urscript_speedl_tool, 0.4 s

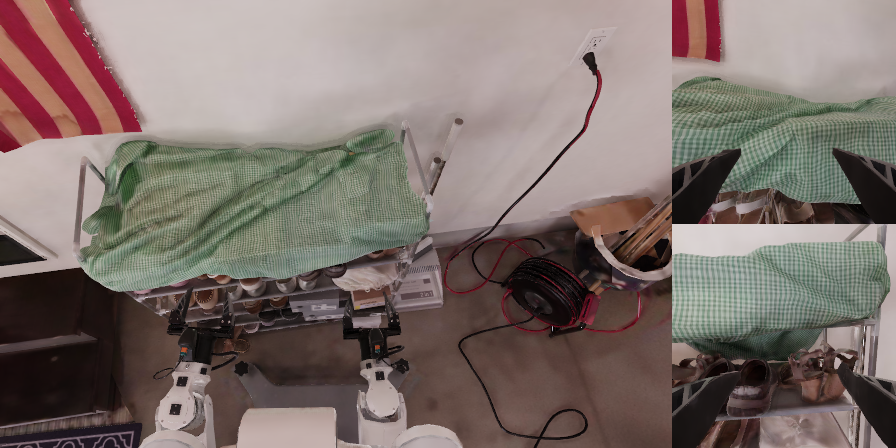R 100 1079 333, -9 1 100, 100 0 9, 87. L -285 954 308, 8 -2 100, 100 -3 -8, 88. Camera 1237, 1 89 46, 100 -1 0

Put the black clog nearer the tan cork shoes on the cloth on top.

speedl(in_tool([-0.121, -0.081, 0.009, 0.03, -0.16, -0.01]), a=5) # right
rq_move(1) # right
speedl(in_tool([0.000, 0.000, 0.000, 0.00, 0.00, 0.00]), a=5) # left
rq_move(0) # left
